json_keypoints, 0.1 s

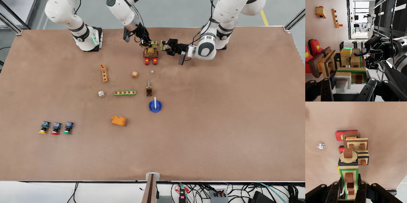R 130 -8 166, 0 51 -86, -100 1 1, 32. L 136 79 148, -23 -97 0, 0 1 100, 64. Camera 826 28 928, -33 -2 -94, 0 100 -2
{"right": {"points": [130.4, -68.7, 269.3, 156.2, -8.2, 165.5, 104.0, -7.9, 165.9]}, "left": {"points": [163.9, 195.4, 147.3, 135.9, 78.9, 189.7, 136.3, 78.4, 106.1]}}

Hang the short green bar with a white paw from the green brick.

{"right": {"points": [130.4, -68.9, 269.1, 140.1, -8.2, 165.6, 120.1, -8.1, 165.7]}, "left": {"points": [161.6, 188.7, 142.6, 132.4, 72.2, 163.5, 131.9, 72.5, 120.3]}}
